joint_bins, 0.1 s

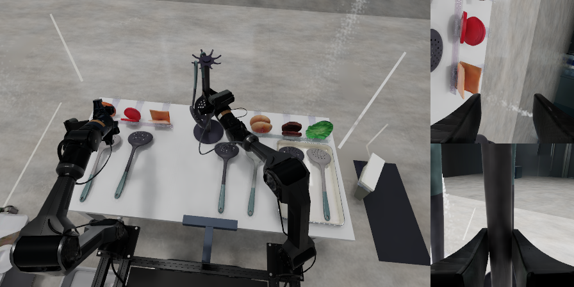R joints 35 119 -85 -3 -30 0, 512 43 264, 82 57 1, 57 -82 2, 19. L joints 8 61 -52 1 27 -97, 331 346 294, 83 13 -55, 52 17 83, 45. Camera -133 -40 913, 54 4 -84, 11 -99 3

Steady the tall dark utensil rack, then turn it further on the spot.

134 129 126 160 124 100 0 136 131 137 122 133 119 118
